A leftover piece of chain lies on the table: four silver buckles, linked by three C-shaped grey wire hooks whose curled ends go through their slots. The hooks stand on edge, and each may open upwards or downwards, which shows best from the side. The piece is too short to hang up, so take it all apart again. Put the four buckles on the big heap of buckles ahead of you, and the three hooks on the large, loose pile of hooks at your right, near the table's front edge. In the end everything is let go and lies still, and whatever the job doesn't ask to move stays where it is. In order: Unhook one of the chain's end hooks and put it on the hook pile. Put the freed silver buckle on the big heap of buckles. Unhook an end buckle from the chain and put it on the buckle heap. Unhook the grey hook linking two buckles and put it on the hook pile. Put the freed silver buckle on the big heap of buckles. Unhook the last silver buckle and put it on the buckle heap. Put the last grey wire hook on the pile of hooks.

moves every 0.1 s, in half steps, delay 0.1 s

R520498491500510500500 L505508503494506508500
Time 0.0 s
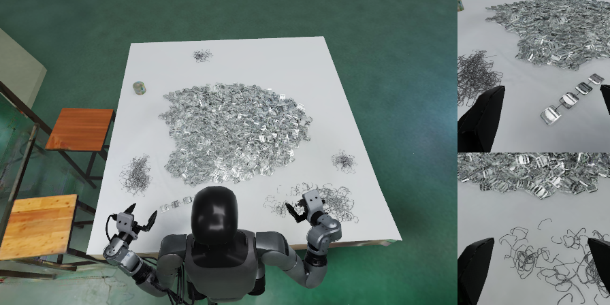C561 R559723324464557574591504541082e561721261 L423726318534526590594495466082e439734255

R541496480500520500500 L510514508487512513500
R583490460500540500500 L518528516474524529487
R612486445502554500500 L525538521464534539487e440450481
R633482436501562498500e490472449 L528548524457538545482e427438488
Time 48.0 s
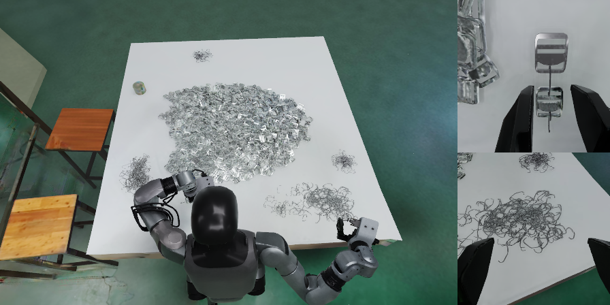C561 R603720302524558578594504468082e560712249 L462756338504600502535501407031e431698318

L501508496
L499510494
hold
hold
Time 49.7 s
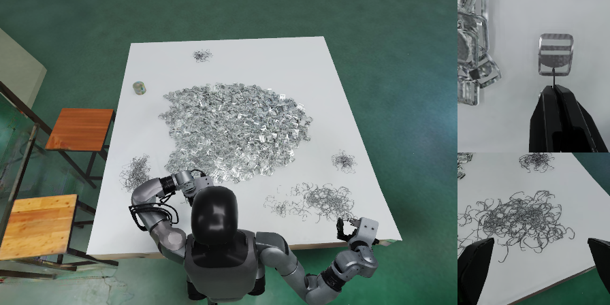C561 R603720302524558578594504468082e560712249 L462757337510599502538498408001e427695314

L505488503522502452500
L514488505524506445500
L518488506527506442500
L520484508529508442500
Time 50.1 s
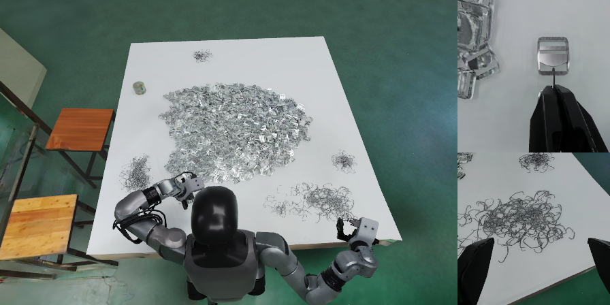C561 R603720302524558578594504468082e560712249 L460756337538592513540496408001e418695303

L523484509524508455500
L526484512518506471500
L519490512511504485500
L510498506504500493500
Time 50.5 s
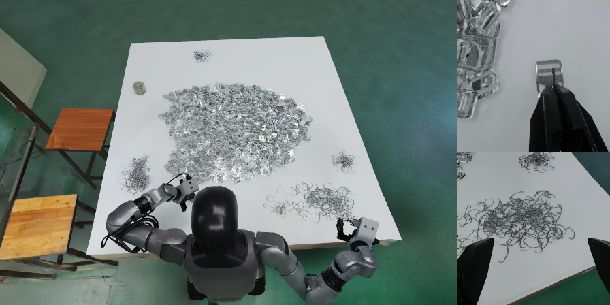C561 R603720302524558578594504468082e560712249 L464754338557580520536498407001e414695297

L504500501
hold
hold
hold
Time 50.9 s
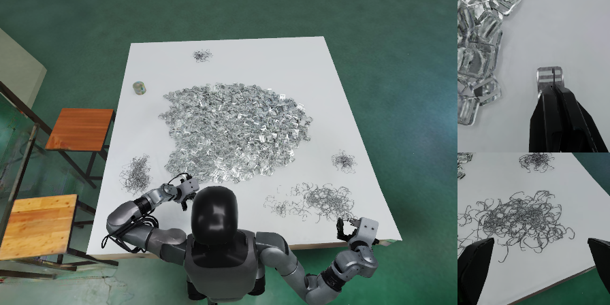C561 R603720302524558578594504468082e560712249 L465754338558579521536498407001e414695297

hold
hold
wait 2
L498500500498500509500
L496502499493500516500
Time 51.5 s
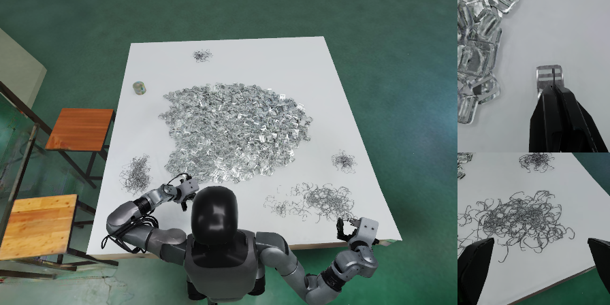C561 R603720302524558578594504468082e560712249 L465754339557579521537499407001e415695298

L493504496485502532500
L492506492480502544500
L489508486476500555500
L482510484473498558500
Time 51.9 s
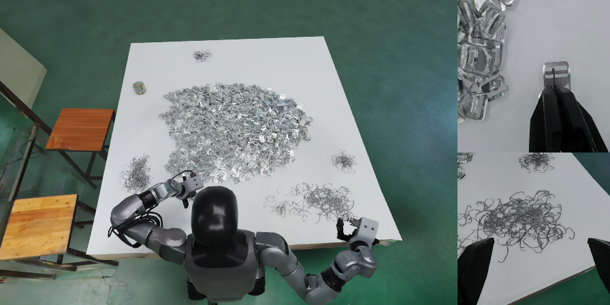C561 R603720302524558578594504468082e560712249 L464754340538591515535501406001e419695305

L482508484473496560500
L479506490473494562500
L481504490473494562500
L480498492473494562500
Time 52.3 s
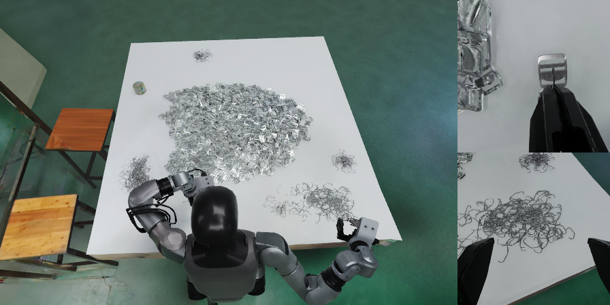C561 R603720302524558578594504468082e560712249 L464755338505600502534500406001e432694318

L480496494475494561500
L483494496475496561500
L480496494477494559500
L477496497478494556500
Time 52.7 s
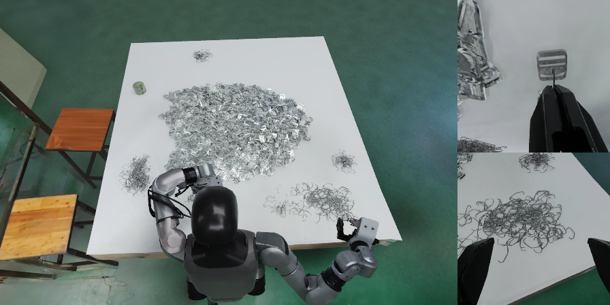C561 R603720302524558578594504468082e560712249 L465754337472595487534497406001e450691326

L468496503489494542500
L466494506498496525500
L468494503499496515500
L475494500499498513500e516480496
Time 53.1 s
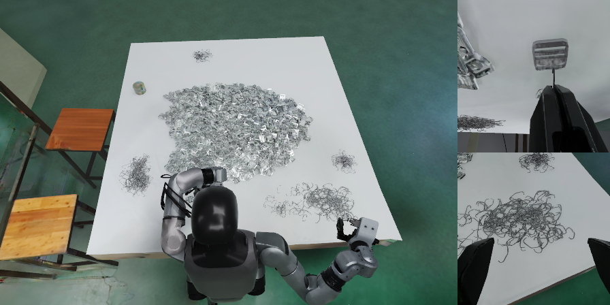C561 R603720302524558578594504468082e560712249 L461755336457588480536497407001e461689327

L480494501501500512500e521478495
L487494497500498508500
L487496499499498506500
L493496504
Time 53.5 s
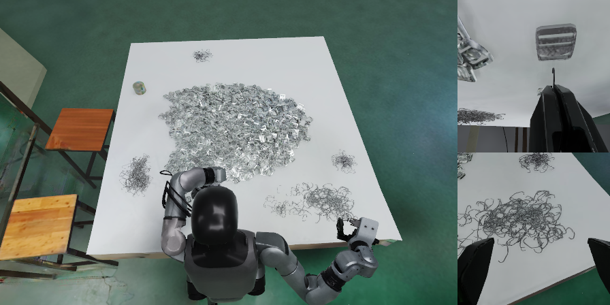C561 R603720302524558578594504468082e560712249 L459754336453586480536498407001e462688326

L495494505
L495494505
L495494505
L496494507
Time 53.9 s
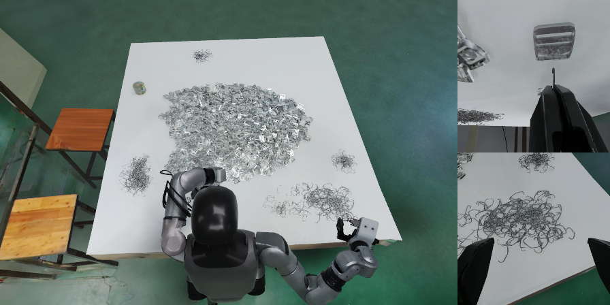C561 R603720302524558578594504468082e560712249 L459755336453586479536497407001e463688326

L496494507
L496494507
L495494505
L495494505
L495492505
L495492505
L496492507
L496488507502500510500
L496484507499500515500
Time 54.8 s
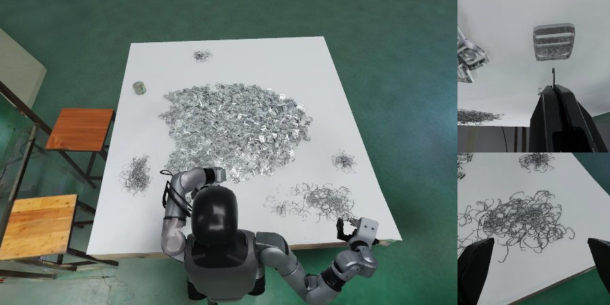C561 R603720302524558578594504468082e560712249 L459754335453586478537496407001e464688326

L488482509500500516500
L480484509501500514500
L477488505504500509500
L478492503504500507500e507480496
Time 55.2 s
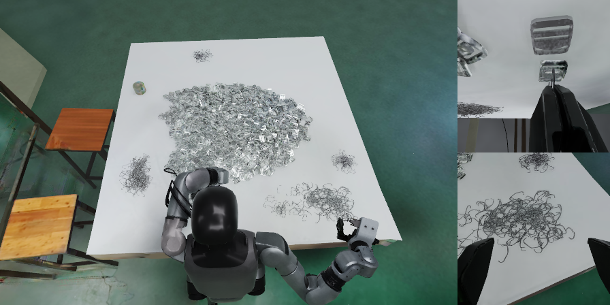C561 R603720302524558578594504468082e560712249 L458753335449583477536497407001e466687326

L482492500503500505500e509478496
L484494500
L485496499
L489494505
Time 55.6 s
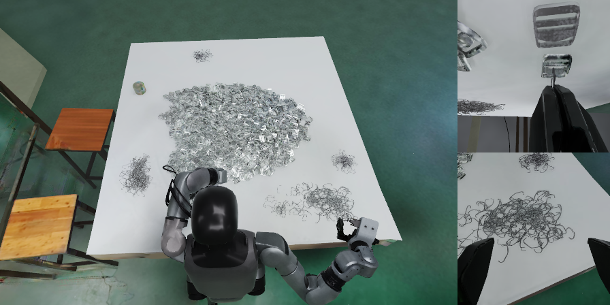C561 R603720302524558578594504468082e560712249 L456753335448582477536497407001e466685325

L491492506503498505500
L492492508503498505500
L492492508505498505500
L494492508
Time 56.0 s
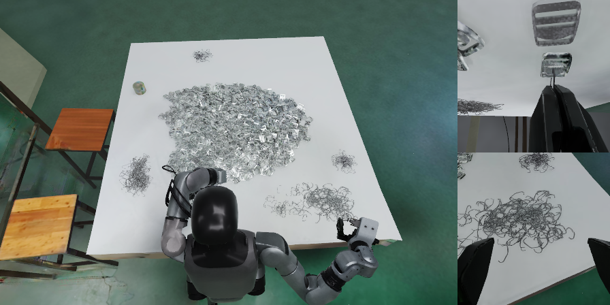C561 R603720302524558578594504468082e560712249 L456753335448582477536497407001e466685325

L493492506
L493492506
L493492506
L491492506
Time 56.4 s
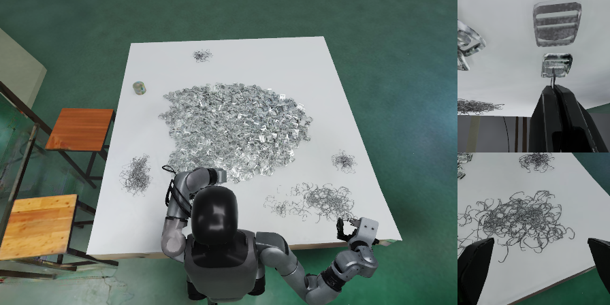C561 R603720302524558578594504468082e560712249 L456753335448582478536498407001e465684325

L491492506
L491492506
L493492506
L496478507507500494500
L498464509511500485500
L522448507516508465500
L548446503521518450500
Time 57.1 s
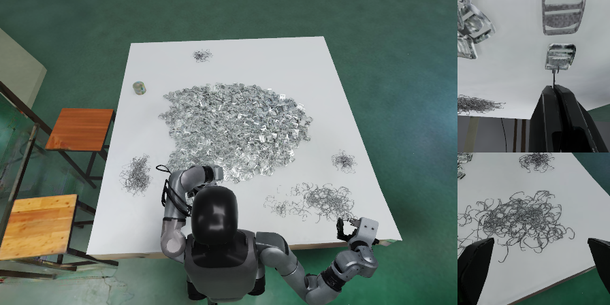C561 R603720302524558578594504468082e560712249 L456748336456588483536500407001e460679324

L584460499526532443500
L612480494528544444500
L628490494528550444500
L629488496530548444500
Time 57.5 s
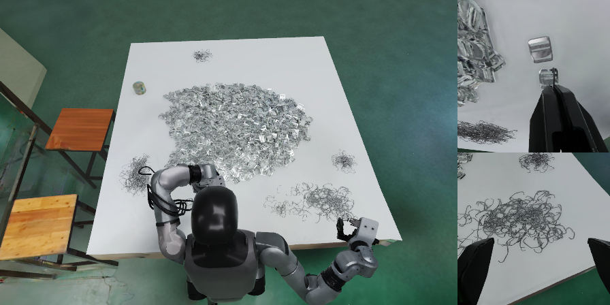C561 R603720302524558578594504468082e560712249 L472743336488599503516505401001e451672321

L630486500530548444500
L629486498530550444500e480532511
L630486500532550443500e481546517
L630480504535550440500
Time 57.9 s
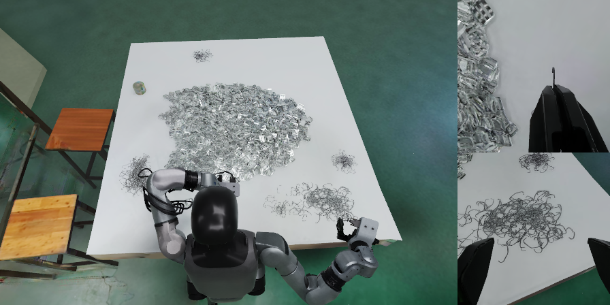C561 R603720302524558578594504468082e560712249 L494743334524596515493517402001e448675322

L633474506537550440500
L634476501537550440500
L632482496536550442500
L632484492536550442500
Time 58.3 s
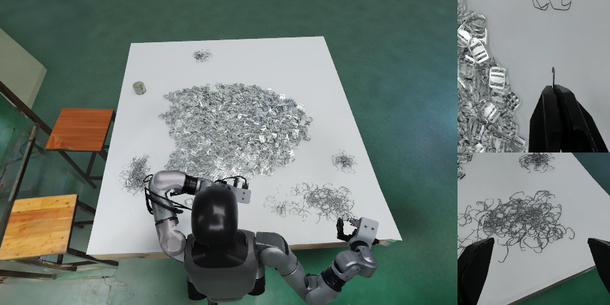C561 R603720302524558578594504468082e560712249 L516741333561577519477540411001e449685325

L637490488526540461500e565566515
L646496484516532482500e600554507
L654500480509526494500
L646504490508520498500
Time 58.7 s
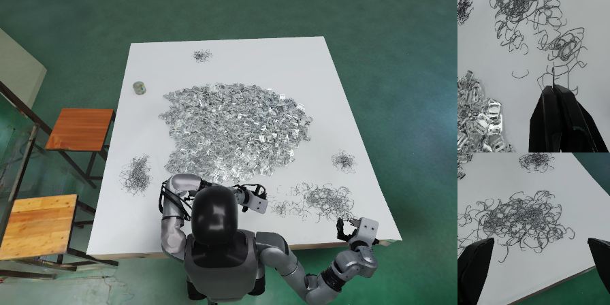C561 R603720302524558578594504468082e560712249 L541742328576564508465552422001e463696325

L637514490506518499500
L633520489504516499500
L591530501504508499500
L550540511
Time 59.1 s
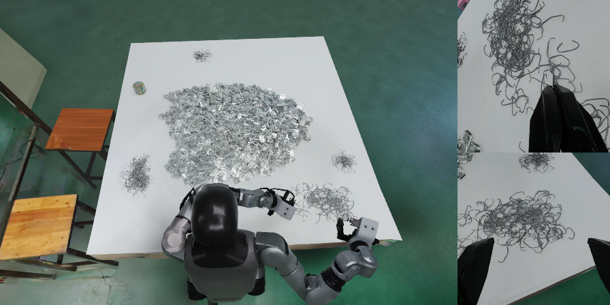C561 R603720302524558578594504468082e560712249 L565745322578563499457553427001e482702318

L516536517
L512528505
L506514501
L501508498
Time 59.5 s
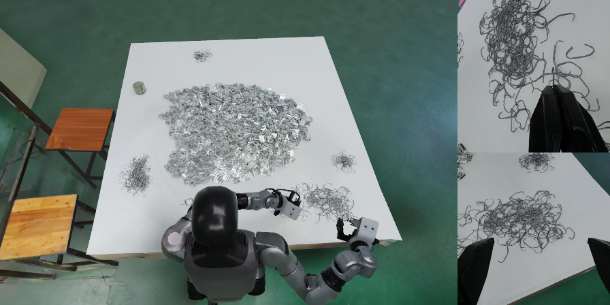C561 R603720302524558578594504468082e560712249 L567750325578562502459554426001e488706313

L501502494
L501504494
L501504496
L501502496
L501502496
L501502496
L501502496
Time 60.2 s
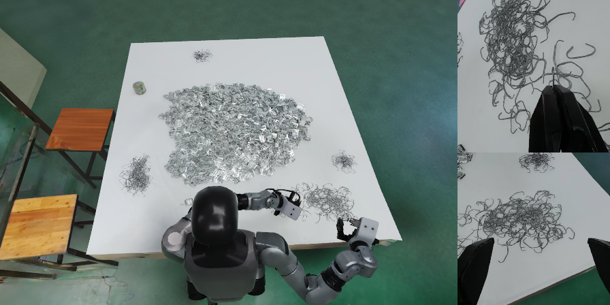C561 R603720302524558578594504468082e560712249 L567750325578562502459554426001e488706313

L501502494
L501502494
L501502494
hold
L500502498502502501518
L500502498502502501518
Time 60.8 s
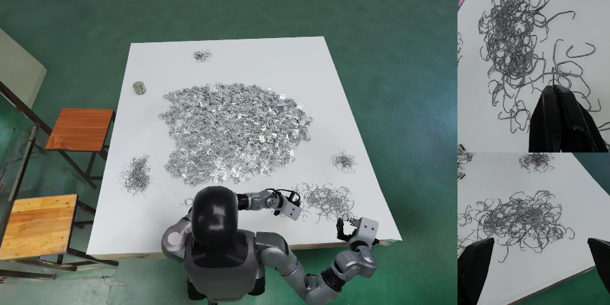C561 R603720302524558578594504468082e560712249 L567751325578563502458554427005e488706313

L500500498500500502513
hold
hold
hold
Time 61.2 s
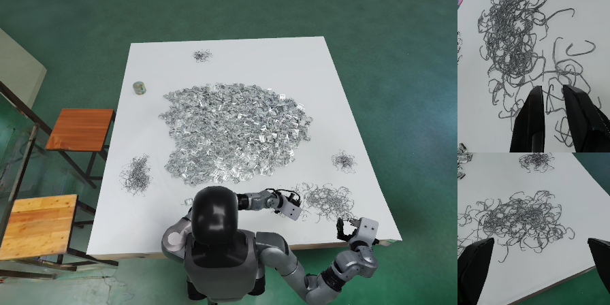C561 R603720302524558578594504468082e560712249 L567751325577563503458555427018e488706313

hold
L490482500
L476466504
L435456511500494498500
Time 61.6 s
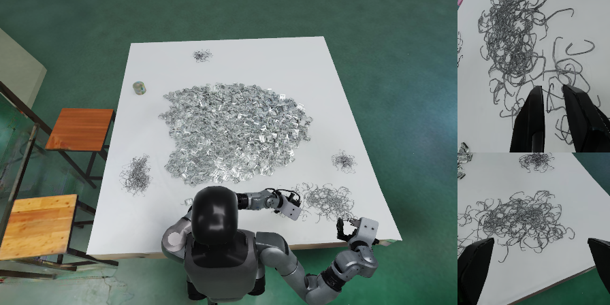C561 R603720302524558578594504468082e560712249 L565748327577564504458555428018e484704316

L402456511498488499500
L377462510496486499500
L376468498496486499500
L372478506498484499500e373494518
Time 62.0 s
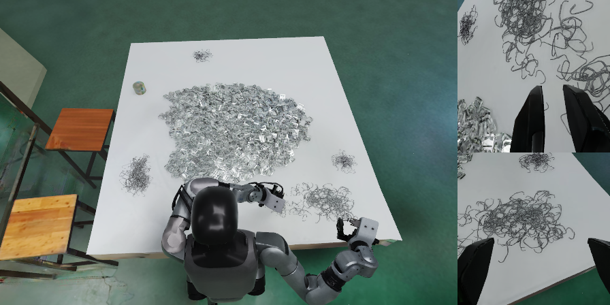C561 R603720302524558578594504468082e560712249 L544742333576564512466555424018e466698325

L371480510500482498500e371502502
L375486509489472505505
L377488508480462513505
L375502503466454520508
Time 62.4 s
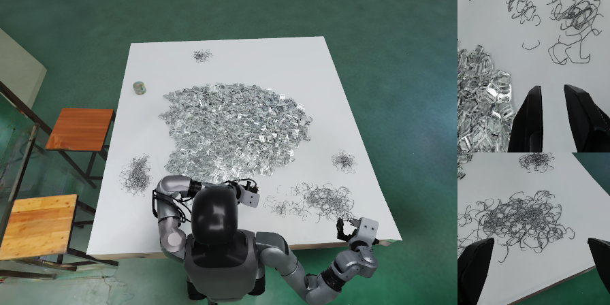C561 R603720302524558578594504468082e560712249 L520741336570568521479549415022e446696325

L371512502460448524505
L370518500458446524508e435494468
L370520500458444524506e441496467
L369520502458444524509
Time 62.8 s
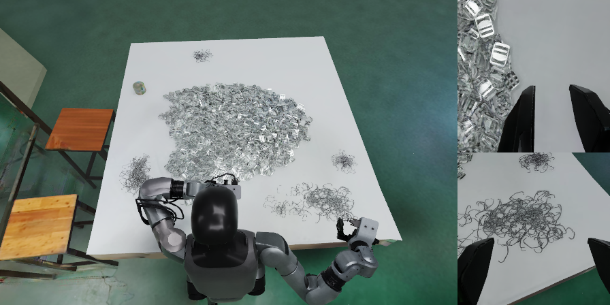C561 R603720302524558578594504468082e560712249 L497744337551583524504525403032e434693320

L369518504459444526506
L369522502457444527508
L368522504457444527505
L400534503467458518500
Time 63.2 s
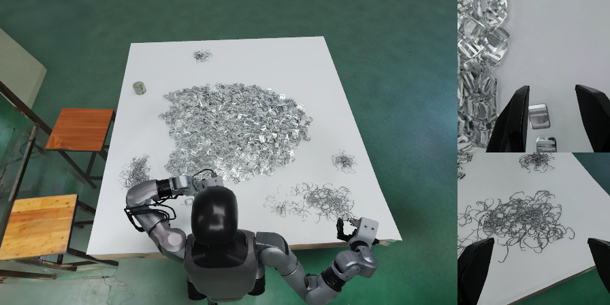C561 R603720302524558578594504468082e560712249 L474747338530594516533506406041e427692315

L436544501480472511500e489522490
L473540500491488504500e495528497
L487526507499494502500
L498508511
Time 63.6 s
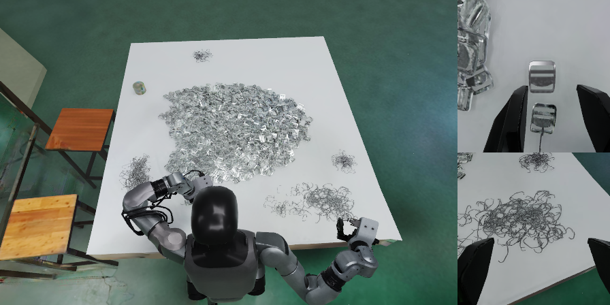C561 R603720302524558578594504468082e560712249 L467754337523597509544498410041e424693313

L499504506
L501500504
hold
hold
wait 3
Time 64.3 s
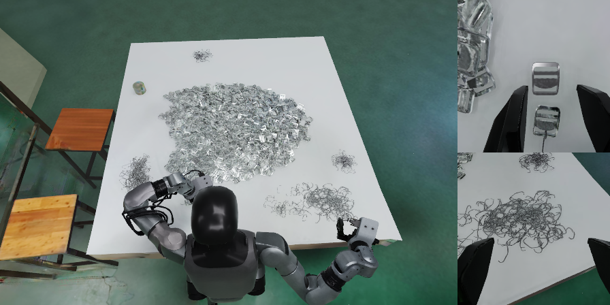C561 R603720302524558578594504468082e560712249 L467755338523597509544498410041e425694313

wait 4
L499506504
L497512505
L497522505
L499528502500504500500
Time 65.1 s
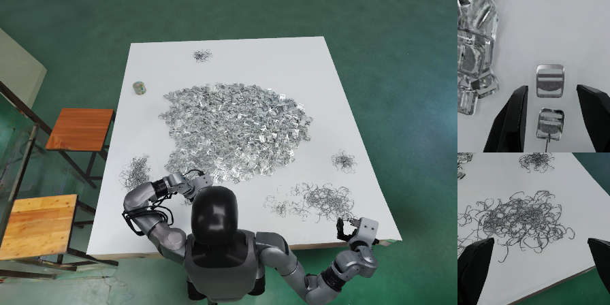C561 R603720302524558578594504468082e560712249 L466756339524597510545499411041e425695313

L500524502
L500516502
L502508500500502502474
L501506498499500502474
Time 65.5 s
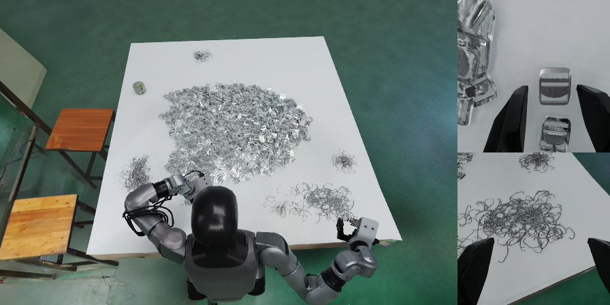C561 R603720302524558578594504468082e560712249 L466759339524596510543499410032e425697313

L501504496498500500484
L499502496498500500490
L497502497498500500490
L497502497498500500490
L497502497
L497502497
L499502496
L499502496
L499502496
L497502497
L497502497
L499502496
L499502496
L499502496
L497502497
L497502497
L499502496
L499490496
L497476497
L506442517506498499490
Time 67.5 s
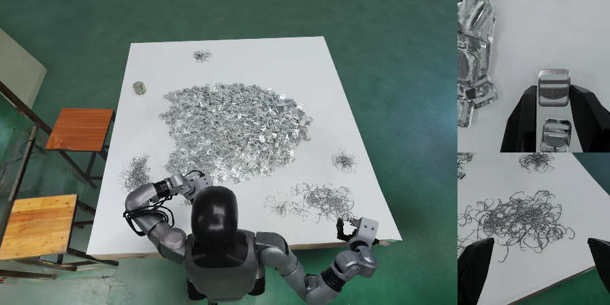C561 R603720302524558578594504468082e560712249 L466758340523597511544500410026e425695314

L519418537513496495490
L535406562520494491490
L539408579526490490490
L547424596530488489490
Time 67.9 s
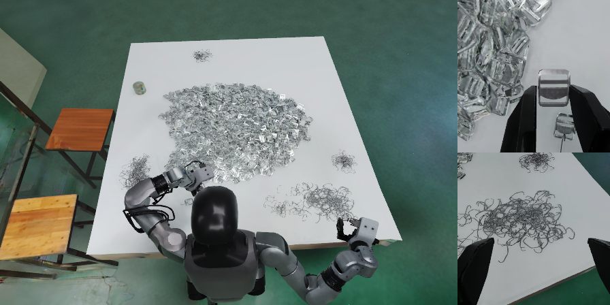C561 R603720302524558578594504468082e560712249 L471743349527594523546508412026e428691316

L547438604534486488490
L549460612536486487490
L547472620540484486490
L542494609536486487490e546534528
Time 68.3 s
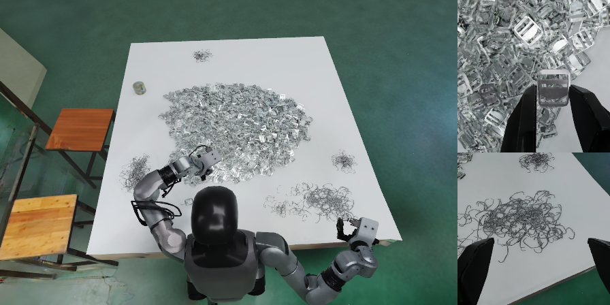C561 R603720302524558578594504468082e560712249 L481736366532585541553520418026e435691321

L533510595531488491490e544542522
L520520567521492495490
L511522545514496497490
L504520524506500499490
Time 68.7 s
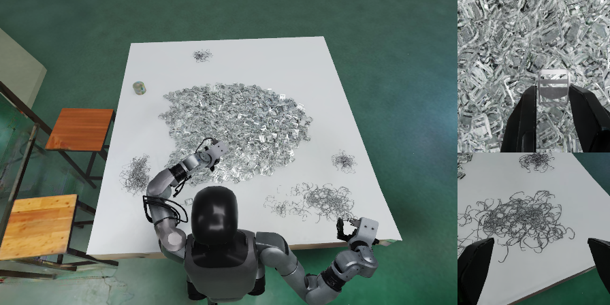C561 R603720302524558578594504468082e560712249 L485741378532579553559527424026e441697324

L503518514
L504506507502502501514
L503500503502500501513
L504496501502502501510
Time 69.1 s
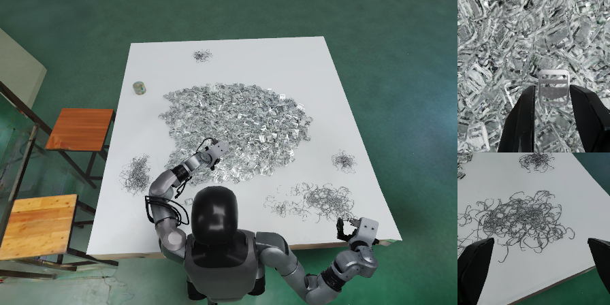C561 R603720302524558578594504468082e560712249 L485744380533578553559527424037e442698324

L504496501
L504496501
L502496501
L504496501
L504496501
L504496501
L504496501
L504496501
L504496501
L504496501
L504496501
L504496501
L504496501
L502494501
L502494501
L502496501
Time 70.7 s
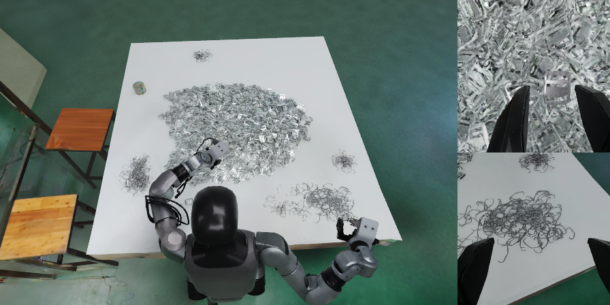C561 R603720302524558578594504468082e560712249 L485743380532578554558528424038e442698324

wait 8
L498488490
L496474482
L473476447484502512500
L456486416471504525500
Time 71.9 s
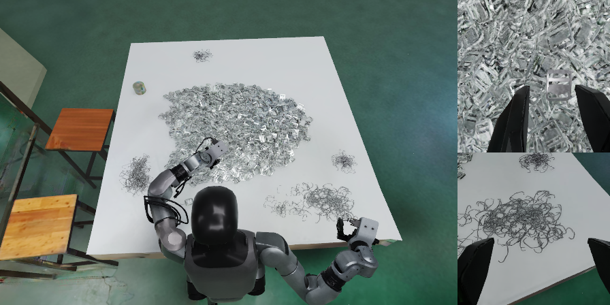C561 R603720302524558578594504468082e560712249 L484740378531579553557529423038e441696324

L435512388455508544500
L425530374444512552500
L415542368438512558500
L407544366436510560500
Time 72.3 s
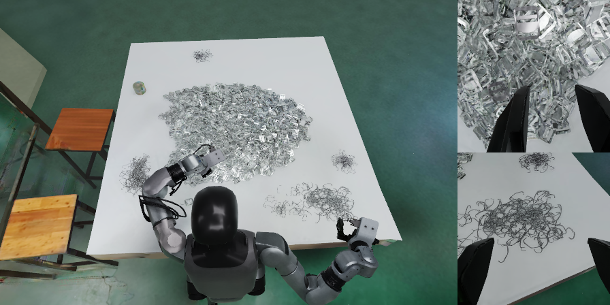C561 R603720302524558578594504468082e560712249 L472742359509595528545522413038e440689323

L407540366436510560505
L411538365438510560505
L428544396451508546500
L447554422464504531500
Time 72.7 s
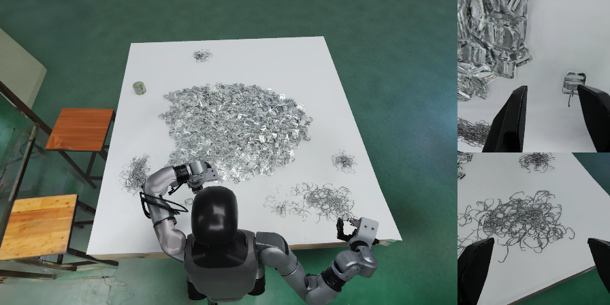C561 R603720302524558578594504468082e560712249 L459748339478597496534504406043e442686324

L470546460481500517500
L485534481492500508500e511504504
L494518491e509492502
L494512493
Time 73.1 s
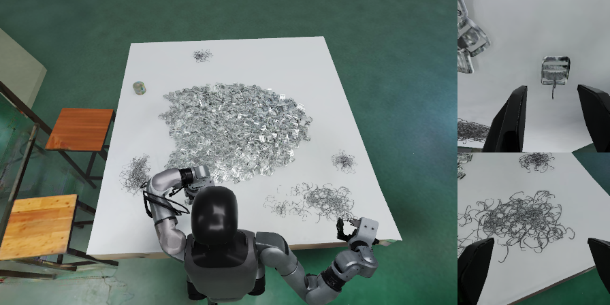C561 R603720302524558578594504468082e560712249 L456753335471595491532501405043e444688324

L494508491
L494504493
L495504495
L497504495
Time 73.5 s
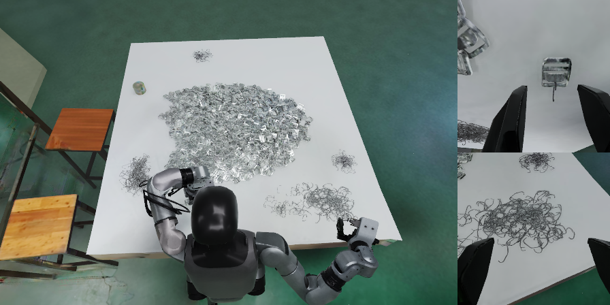C561 R603720302524558578594504468082e560712249 L456754335471595491532501405043e444687324

L497504495
L497504495
L497504495
L497504495
L495504495
L497504495
L497504495
L494510491
L494516491
L493526489496500501500
L493530489e507502503
L494526493e511496502
L494518493
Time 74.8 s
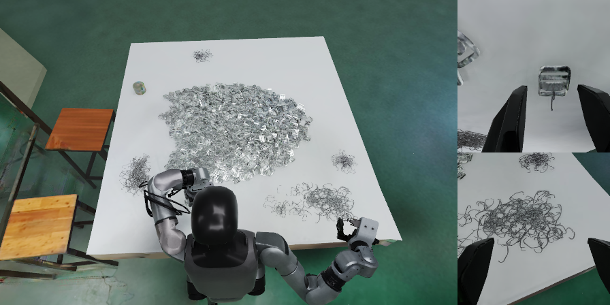C561 R603720302524558578594504468082e560712249 L456758334471595491531500405043e445688325

L494512493499498502473
L495508495499498502473
L495506495498498500483
L494504493496498501490
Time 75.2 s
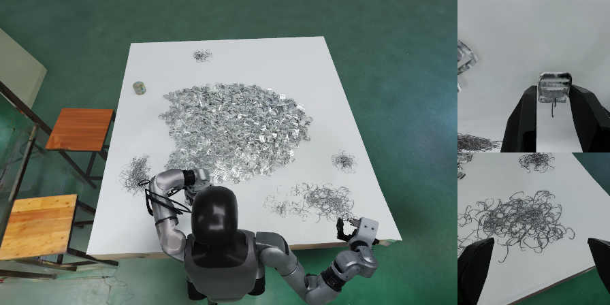C561 R603720302524558578594504468082e560712249 L456759334471595491531500405026e446687325

L494504493496498501490
L494504491496498501490
L496504493
L496504491
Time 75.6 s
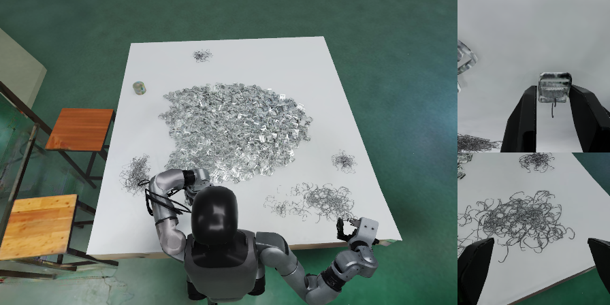C561 R603720302524558578594504468082e560712249 L456759334472595491531500405026e445687325

L494504493
L494504493
L494504493
L494504493
L494504493
L494504493
L494504493
L494504491
L494504491
L494504493
L494504493
L495500495500498498490
L497498497501498494490
L500492498505498478490
L502488500509498467490
L501490498514500456490
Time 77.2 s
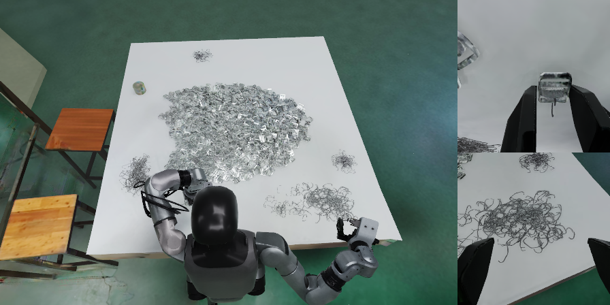C561 R603720302524558578594504468082e560712249 L455757334481598493534500406026e439686321

L505494497515504451490
L505494497517504449490
L509496494517506449490
L506496492517506449490
